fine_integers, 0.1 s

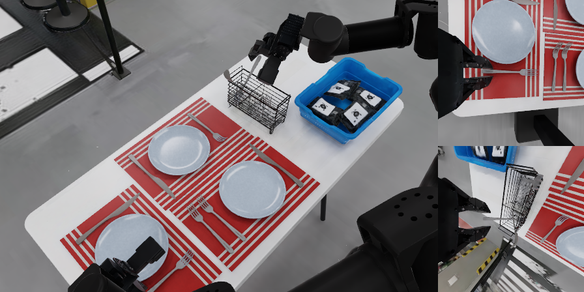R 670 -182 195, 54 -19 -82, 78 49 39, 39. L 388 518 27, 0 -26 -97, -100 -3 1, 23. Camera 38 577 1059, 44 -40 -80, -68 -73 -1
66991,-18175,19497,13340,21638,1626,3915,38778,51790,2735,21153,-20482,2708,2336

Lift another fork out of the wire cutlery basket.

67287,-18228,19967,13919,21367,1324,3884,38876,52209,6024,21183,-20486,2713,2431
